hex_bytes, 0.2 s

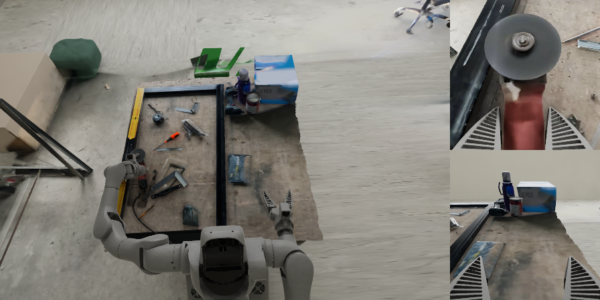R 240 1205 462, 0 37 93, 100 0 0, 119. L -550 1388 677, -12 90 42, 96 0 27, 67. Camera 1417, -2 86 51, 100 2 0

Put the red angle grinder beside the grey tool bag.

80080080080080080002381180A7EB7F68037F6C6D
